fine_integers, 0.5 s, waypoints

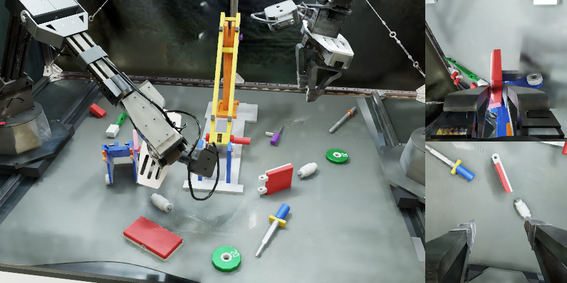R -65 -171 249, -5 26 -97, 98 22 1, 42. L -51 137 78, 71 33 -62, -69 19 -70, 12. Camera -745 -87 587, 82 11 -56, 13 -99 0
-6526,-17074,24925,-18317,-22894,-2537,4212,-5134,13655,7849,-15608,16371,-3530,1207

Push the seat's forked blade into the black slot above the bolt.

-6516,-17067,24940,-18326,-22887,-2540,4278,-1844,9768,19604,-23285,15402,-1802,0
